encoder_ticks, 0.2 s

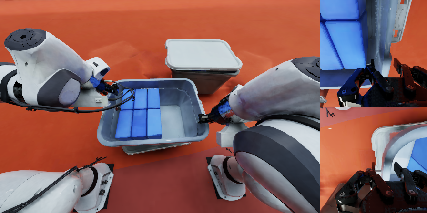R joints 13 -68 27 -166 22 108 18, 213 -213 279, 16 0 -99, 0 100 0, 51. L joints -8 -36 -10 -158 -2 142 -19, 404 270 278, 33 0 -94, 0 100 0, 53. Camera 67 22 694, 50 -5 -86, -6 -100 2
2201,1273,2358,156,2297,3278,2258,51,1957,1636,1932,248,2031,3658,1836,53

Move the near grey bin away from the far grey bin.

2200,1274,2360,157,2299,3278,2256,9,1962,1636,1925,250,2033,3656,1832,11
